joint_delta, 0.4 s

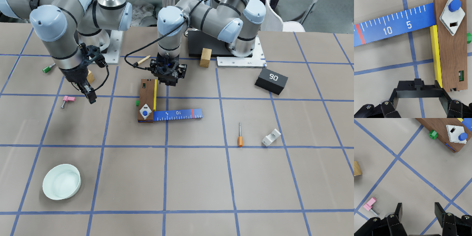R joints 84 -95 124 -119 -90 -136, 420 -286 152, 0 0 -100, 76 65 0, 59. L joints -124 -98 -120 -56 86 -24, 287 2 95, -11 -1 -99, -15 -99 2, 70. Camera 891 -2 803, -51 5 -86, 1 100 5

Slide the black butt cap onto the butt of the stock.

R500500500500500500501 L485495505499497477460
